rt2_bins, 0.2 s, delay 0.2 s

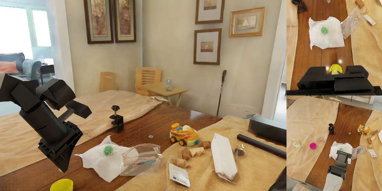R 330 43 87, 46 6 -89, 12 -99 -1, 16. Camera 202 -449 424, 63 72 -28, 75 -66 0

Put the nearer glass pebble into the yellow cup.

0 125 127 127 128 128 128 217
